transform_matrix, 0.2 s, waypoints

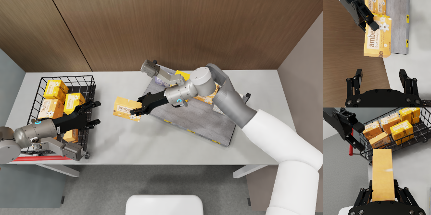R 457 93 254, -7 88 -48, 94 -11 -34, 34. L 424 214 281, 56 -69 -47, -44 23 -87, 72. Camera 139 -25 879, 45 3 -89, 0 -100 -3
right matrix: 0.347 0.935 -0.071 0.457 0.469 -0.107 0.876 0.093 0.812 -0.337 -0.476 0.254; gripper: 0.034
left matrix: -0.706 -0.438 0.556 0.424 -0.687 0.232 -0.689 0.214 0.172 -0.868 -0.465 0.281; gripper: 0.072

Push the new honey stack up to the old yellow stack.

right matrix: 0.335 0.942 0.008 0.467 0.510 -0.188 0.839 0.035 0.792 -0.277 -0.544 0.222; gripper: 0.000
left matrix: -0.543 -0.544 0.640 0.414 -0.777 0.035 -0.629 0.253 0.320 -0.838 -0.441 0.274
